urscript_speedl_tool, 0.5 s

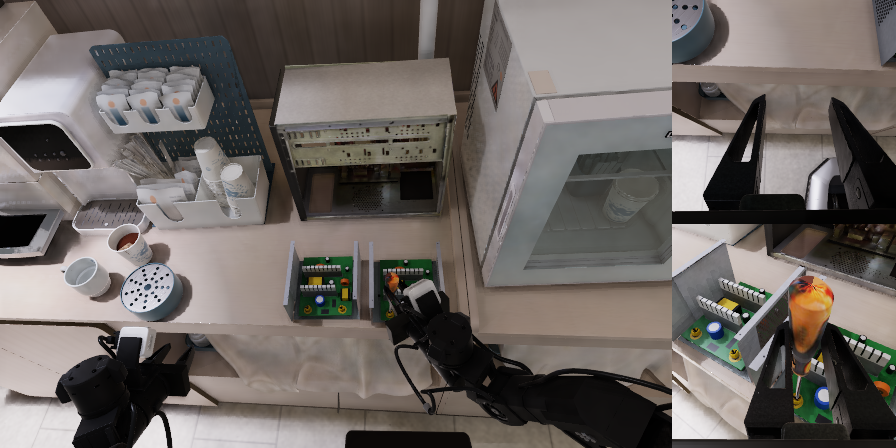R 22 696 338, -47 21 86, 88 3 47, 20. L -343 677 237, 6 58 81, 100 0 -7, 38. Camera 845, -9 82 57, 99 12 0

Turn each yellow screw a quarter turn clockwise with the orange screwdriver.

speedl(in_tool([0.007, -0.007, 0.007, -0.95, 0.01, 0.23]), a=5) # right
rq_move(255) # right
speedl(in_tool([0.000, 0.000, 0.000, 0.00, 0.00, 0.00]), a=5) # left
rq_move(158) # left
